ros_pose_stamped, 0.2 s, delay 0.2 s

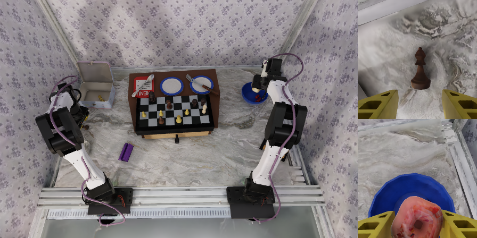R 521 -417 137, 63 -14 -76, -21 -98 0, 38. L 344 485 58, 5 14 -99, 96 -29 0, 39. Camera -171 -6 974, 50 1 -86, -1 -100 -1
right_pose: {position: {x: 0.5212, y: -0.4168, z: 0.1370}, orientation: {x: 0.933, y: -0.100, z: 0.344, w: 0.038}}
right_gripper: {position: 0.0379}
left_pose: {position: {x: 0.3437, y: 0.4847, z: 0.0580}, orientation: {x: -0.802, y: -0.593, z: -0.059, w: 0.041}}
left_gripper: {position: 0.0387}

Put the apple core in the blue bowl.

right_pose: {position: {x: 0.5275, y: -0.4097, z: 0.1036}, orientation: {x: 0.935, y: -0.100, z: 0.338, w: 0.036}}
right_gripper: {position: 0.0147}
left_pose: {position: {x: 0.3444, y: 0.4800, z: 0.0283}, orientation: {x: -0.799, y: -0.596, z: -0.067, w: 0.049}}
left_gripper: {position: 0.0394}
